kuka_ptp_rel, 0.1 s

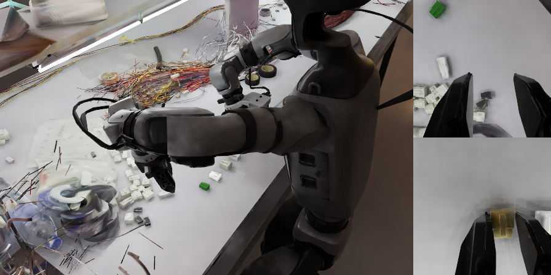R joints -81 -39 96 34 13 -64 78, 193 -112 14, -51 -1 -86, -2 100 0, 21. L joints -131 87 -143 3 -30 -42 -72, 201 213 111, -25 -24 -94, -71 70 0, 33. Camera -156 624 656, 43 -65 -63, -83 -55 0

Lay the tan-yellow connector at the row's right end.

R: PTP_REL {A1 0.01, A2 -0.08, A3 0.13, A4 -0.20, A5 -0.04, A6 0.24, A7 -0.13}
R: GRIP(33.5)
L: GRIP(32.8)
